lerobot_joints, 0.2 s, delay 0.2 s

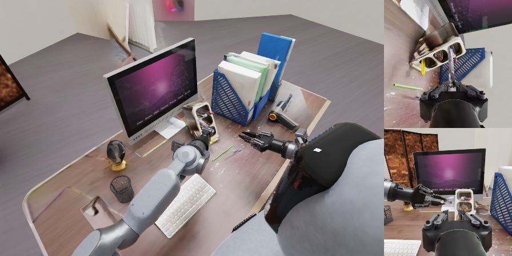R joints -108 52 72 134 53 -24 -17, 418 -323 244, 93 27 -24, 28 -96 -3, 25. L joints 6 -73 39 -98 -143 -16 -36, 535 -254 210, 53 -76 -37, 21 -31 93, 18. Camera 31 179 879, 59 -39 -71, -54 -84 0
{"right_j1.pos": -108.3, "right_j2.pos": 51.6, "right_j3.pos": 71.5, "right_j4.pos": 133.8, "right_j5.pos": 53.5, "right_j6.pos": -24.2, "right_j7.pos": -17.4, "right_grip.pos": 28, "left_j1.pos": 5.9, "left_j2.pos": -73.3, "left_j3.pos": 39.5, "left_j4.pos": -98.1, "left_j5.pos": -142.8, "left_j6.pos": -16.1, "left_j7.pos": -35.9, "left_grip.pos": 20}

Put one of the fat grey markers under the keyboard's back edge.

{"right_j1.pos": -109.6, "right_j2.pos": 50.5, "right_j3.pos": 71.7, "right_j4.pos": 133.8, "right_j5.pos": 54.2, "right_j6.pos": -23.4, "right_j7.pos": -16.5, "right_grip.pos": 28, "left_j1.pos": 4.3, "left_j2.pos": -65.2, "left_j3.pos": 41.9, "left_j4.pos": -100.7, "left_j5.pos": -140.8, "left_j6.pos": -5.9, "left_j7.pos": -33.2, "left_grip.pos": 0}
